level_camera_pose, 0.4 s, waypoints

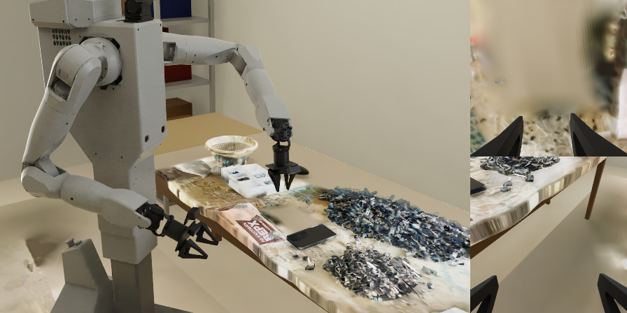R -80 846 1479, 88 36 -30, -33 2 -94, 89. L 176 795 1838, 6 99 -12, -92 1 -40, 41. Base. Camera 886, 0 34 94, 100 0 0
R480712620588536470467502406089 L544699710506599488408501460041 B500500500

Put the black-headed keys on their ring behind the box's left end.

R480711620 L545698696507599486408501460041
